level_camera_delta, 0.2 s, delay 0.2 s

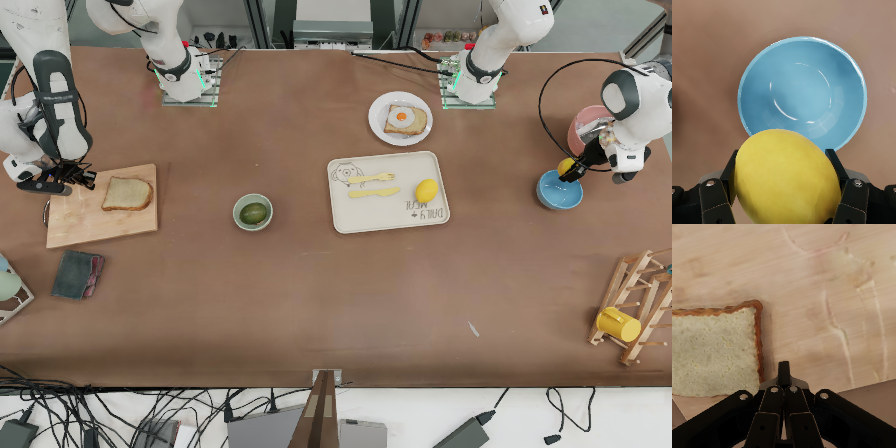R -752 963 455, -1 100 0, -100 -1 9, 0. L 722 915 490, 0 100 5, -67 4 -74, 69. Camera 1035, 1 95 33, 100 -1 0

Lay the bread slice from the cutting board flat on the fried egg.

R501499500500500500500 L512502471494499501460
